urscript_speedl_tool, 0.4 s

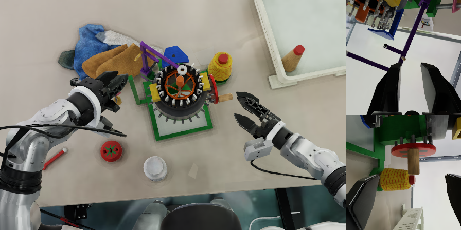R 157 790 230, -73 21 65, -6 -97 25, 73. L -105 648 255, 52 49 70, -85 35 39, 22. Camera 927, 0 96 26, 100 0 0

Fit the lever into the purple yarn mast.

speedl(in_tool([0.000, 0.000, 0.000, 0.00, 0.00, 0.00]), a=5) # right
rq_move(25) # right
speedl(in_tool([0.013, 0.016, -0.055, -0.29, 0.39, -0.50]), a=5) # left
rq_move(185) # left
